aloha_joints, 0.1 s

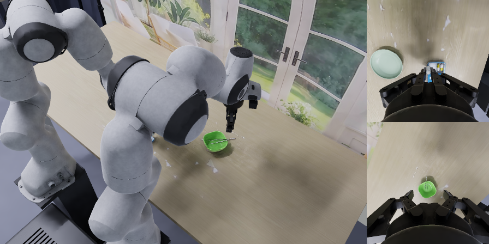R joints -75 8 74 -135 -12 137 21, 502 -230 176, 0 1 -100, -85 -52 0, 85. L joints -50 8 21 -156 -8 161 23, 351 45 49, -2 2 -100, -100 0 2, 12. Camera -221 -588 1122, 50 40 -77, 62 -78 0
[-0.875, 0.137, 0.372, -2.717, -0.140, 2.812, 0.410, 0.14, -1.317, 0.145, 1.299, -2.362, -0.201, 2.393, 0.363, 1.00]

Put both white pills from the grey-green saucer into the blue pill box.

[-0.880, 0.126, 0.357, -2.767, -0.160, 2.880, 0.419, 0.00, -1.317, 0.145, 1.299, -2.362, -0.201, 2.393, 0.363, 1.00]
